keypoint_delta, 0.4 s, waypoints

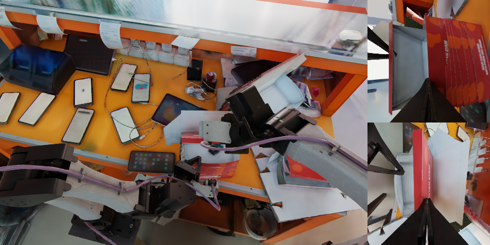R 108 582 345, -34 84 42, 2 -44 90, 0. L 42 655 303, 49 26 83, -7 96 -26, 0. Camera 812, 0 83 56, 100 0 0

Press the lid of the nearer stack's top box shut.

R500510496500504491500505492 L500499501499501499499501499
